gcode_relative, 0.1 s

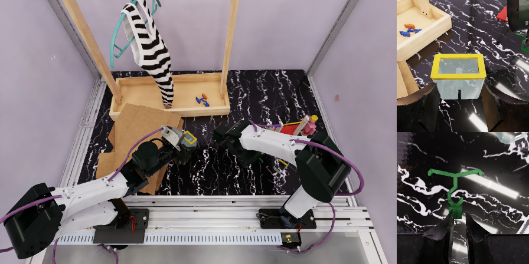R 219 -180 67, 24 -52 -82, -91 -41 0, 16. L 245 56 158, 69 -70 -16, -71 -70 0, 54. Camera -118 7 853, 51 2 -86, 0 -100 -2

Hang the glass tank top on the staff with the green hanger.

T1 G91 G1 X0.8 Y-6.2 Z12.8 A3.3 B-1.4 C-1.8 S0.0
T2 G91 G1 X0.0 Y0.0 Z0.0 A0.0 B0.0 C0.0 S13.9
